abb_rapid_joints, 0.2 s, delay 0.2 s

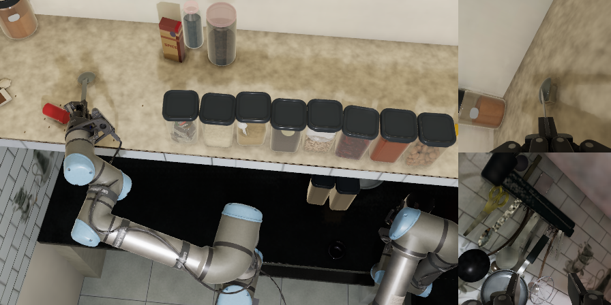R joints 85 -38 135 -288 -92 -36, 538 -236 451, 97 -13 23, -24 -80 56, 50. L joints 0 -94 -66 -62 34 103, 353 882 964, 84 40 -38, -14 -51 -85, 2. Camera -325 240 2228, 45 12 -89, 27 -96 0
T_ROB_R: MoveAbsJ [85.0,-38.1,134.9,-288.4,-92.4,-35.6], vmax, fine, tool0;
T_ROB_R: g_MoveTo 50.2;
T_ROB_L: MoveAbsJ [0.3,-93.7,-65.5,-62.1,34.3,102.7], vmax, fine, tool0;
T_ROB_L: g_MoveTo 2.1;

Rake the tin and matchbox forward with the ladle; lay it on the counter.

T_ROB_R: g_MoveTo 50.4;
T_ROB_L: MoveAbsJ [1.4,-92.5,-66.4,-63.5,33.7,103.8], vmax, fine, tool0;
T_ROB_L: g_MoveTo 0.0;
